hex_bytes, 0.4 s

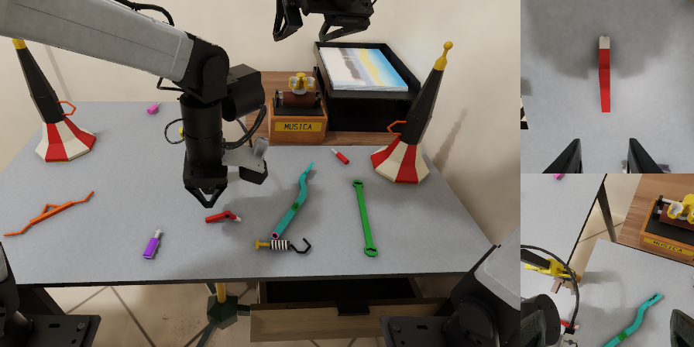R 66 148 489, -35 76 54, 91 14 40, 79. L -81 400 394, -2 100 1, 10 2 -100, 30. Camera 465, 2 66 75, 100 -3 0

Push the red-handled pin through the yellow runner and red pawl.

7179DB8F37AA8377883986B98EB80D738930765ACE
